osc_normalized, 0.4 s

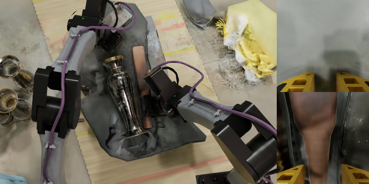R 260 -40 294, 14 34 -93, 6 -94 -34, 40. L 503 46 298, 23 -32 -92, -79 -61 1, 20. Camera 53 21 1357, 24 -3 -97, -12 -99 0

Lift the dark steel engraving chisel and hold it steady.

[-0.008, -0.172, 0.373, -0.092, -0.049, -0.033, 0.13, -0.055, 0.085, 0.449, -0.095, -0.091, 0.084, 0.56]
